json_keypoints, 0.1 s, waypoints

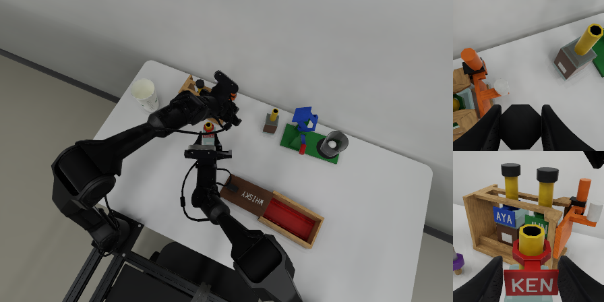R 380 169 121, 89 41 -20, 42 -91 1, 41. L 468 130 194, 60 -22 -77, -34 -94 0, 27. Camera 109 -19 869, 31 14 -94, 42 -91 0
{"right": {"points": [272.9, 120.5, 144.8, 367.1, 196.9, 120.4, 392.5, 141.7, 121.0]}, "left": {"points": [396.4, 156.7, 286.6, 460.3, 108.1, 194.3, 476.5, 152.4, 194.2]}}

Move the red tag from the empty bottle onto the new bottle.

{"right": {"points": [274.4, 111.4, 184.5, 368.9, 186.6, 160.6, 392.7, 136.1, 160.7]}, "left": {"points": [396.5, 156.7, 286.5, 464.8, 120.9, 194.0, 471.7, 139.7, 194.0]}}
